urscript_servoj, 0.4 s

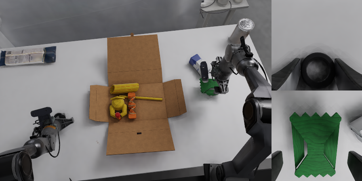R joints 6 111 -80 -2 62 -90, 371 -367 80, 4 0 -100, 99 -16 4, 89. L joints 7 95 -20 4 -25 -6, 323 338 13, 69 7 -72, 13 -99 2, 43. Camera -2 3 875, 43 -3 -90, -12 -99 -3
servoj([0.1002, 1.9361, -1.3942, -0.0275, 1.0796, -1.5756]) # right
rq_move(40) # right
servoj([0.1301, 1.6653, -0.3563, 0.0669, -0.4289, -0.1070]) # left
rq_move(151) # left

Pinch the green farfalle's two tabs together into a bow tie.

servoj([0.0960, 1.9642, -1.3378, -0.0235, 0.9900, -1.5781]) # right
rq_move(42) # right
rq_move(255) # left
